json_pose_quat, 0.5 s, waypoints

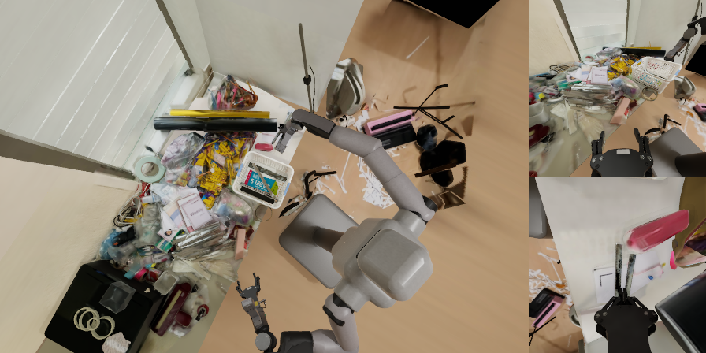R 623 -233 13, 24 7 -97, 94 24 25, 0. L 259 426 154, 74 -32 -59, -40 -92 -1, 70. Camera 395 158 1406, 10 -10 -99, -74 -68 0
{"right": {"position": [0.623, -0.233, 0.013], "rotation": [0.074, 0.607, 0.785, 0.100], "gripper": 0.000}, "left": {"position": [0.259, 0.426, 0.154], "rotation": [0.090, 0.872, -0.183, 0.445], "gripper": 0.070}}

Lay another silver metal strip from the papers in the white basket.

{"right": {"position": [0.602, -0.237, 0.024], "rotation": [0.058, 0.574, 0.812, 0.086]}}
